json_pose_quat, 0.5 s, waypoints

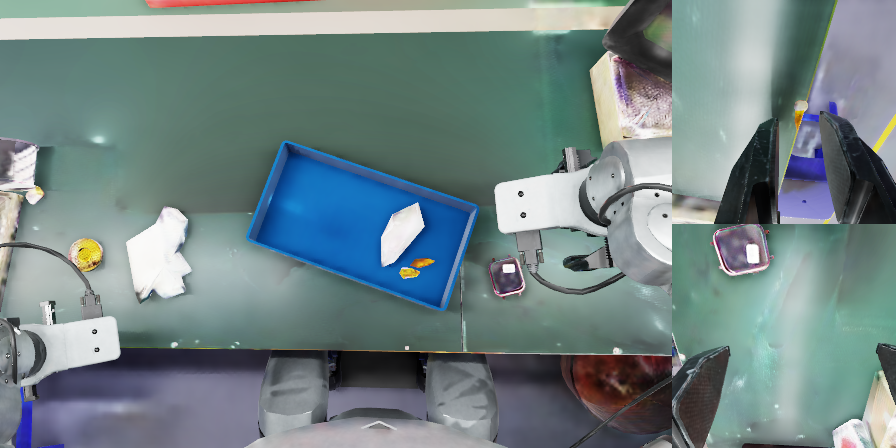R 240 -201 101, -4 0 -100, 100 6 -4, 81. L 96 375 12, 0 6 -100, -98 -19 -2, 20. Camera 148 7 700, 14 6 -99, 1 -100 -6
{"right": {"position": [0.240, -0.201, 0.101], "rotation": [0.017, -0.687, -0.727, 0.015], "gripper": 0.081}, "left": {"position": [0.096, 0.375, 0.012], "rotation": [0.026, -0.771, 0.636, 0.018], "gripper": 0.020}}

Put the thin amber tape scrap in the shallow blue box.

{"right": {"rotation": [0.017, -0.686, -0.727, 0.014], "gripper": 0.082}, "left": {"position": [0.097, 0.374, 0.010], "rotation": [0.024, -0.773, 0.633, 0.012], "gripper": 0.000}}
